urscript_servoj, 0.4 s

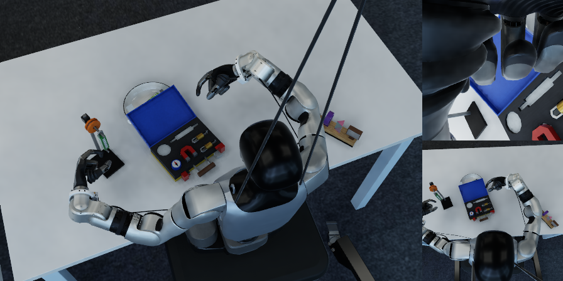R joints -77 -30 50 31 38 48 51, 335 39 233, -45 89 -2, 75 37 -54, 43, tips -38 67 132, -37 123 131, -32 75 77, -47 78 73, -57 80 60. L joints 0 39 56 19 -1 6 -72, 248 347 177, 40 -92 -2, 91 40 -6, 31, tips 13 75 132, 11 119 131, 14 82 77, 29 84 75, 42 84 66. Camera -418 243 1305, 49 -14 -86, -28 -96 0
servoj([-1.3362, -0.5226, 0.8687, 0.5367, 0.6657, 0.8446, 0.8955]) # right
rq_move(126) # right
set_thumb([-0.038, 0.067, 0.132]) # right
set_index([-0.037, 0.123, 0.131]) # right
set_middle([-0.032, 0.075, 0.077]) # right
set_ring([-0.047, 0.078, 0.073]) # right
set_little([-0.057, 0.080, 0.060]) # right
servoj([0.0072, 0.6794, 0.9695, 0.3367, -0.0192, 0.0974, -1.2513]) # left
rq_move(163) # left
set_thumb([0.013, 0.075, 0.132]) # left
set_index([0.011, 0.119, 0.131]) # left
set_middle([0.014, 0.082, 0.077]) # left
set_ring([0.029, 0.084, 0.075]) # left
set_little([0.042, 0.084, 0.066]) # left

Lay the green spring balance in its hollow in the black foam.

rq_move(118) # right
set_thumb([-0.038, 0.068, 0.132]) # right
servoj([-0.1526, 0.8010, 0.9246, 0.6948, 0.0103, -0.0763, -1.2439]) # left
rq_move(150) # left
set_thumb([0.013, 0.076, 0.132]) # left
